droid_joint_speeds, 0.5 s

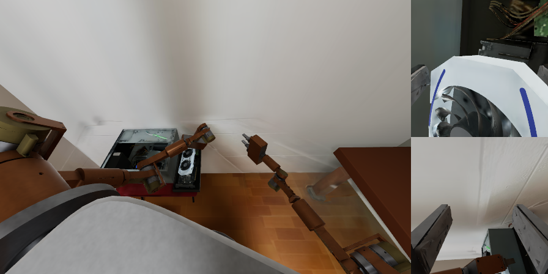R joints 135 -96 -118 -48 137 14 -29, 705 41 277, 64 76 -10, -4 -10 -99, 44. L joints 47 100 -72 -64 8 110 -58, 580 372 159, -1 42 -91, 45 -81 -38, 78. Base. Head 23 49. Camera 114 22 919, 60 28 -75, 38 -92 -4

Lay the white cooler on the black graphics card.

[0.00, 0.00, 0.00, 0.00, 0.00, 0.00, 0.00, 0.48, 0.02, -0.05, 0.08, 0.14, -0.11, -0.13, -0.11, 0.56, 0.000, 0.000, 0.000, 0.00, 0.00]
